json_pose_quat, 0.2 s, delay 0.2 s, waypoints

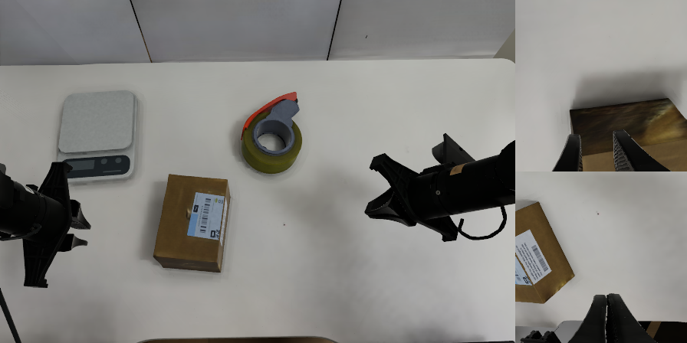R 221 -145 183, 13 54 -83, -46 -71 -53, 0. L 192 291 170, 7 -15 -99, 99 -7 9, 17. Camera 9 31 772, 42 -1 -91, -1 -100 0
{"right": {"position": [0.221, -0.145, 0.183], "rotation": [0.292, -0.924, 0.247, 0.010], "gripper": 0.000}, "left": {"position": [0.192, 0.291, 0.170], "rotation": [0.082, 0.730, 0.678, -0.026], "gripper": 0.017}}

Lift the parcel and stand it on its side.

{"right": {"position": [0.243, -0.099, 0.161], "rotation": [0.308, -0.909, 0.276, 0.056]}, "left": {"position": [0.218, 0.276, 0.153], "rotation": [0.081, 0.606, 0.783, -0.116], "gripper": 0.001}}
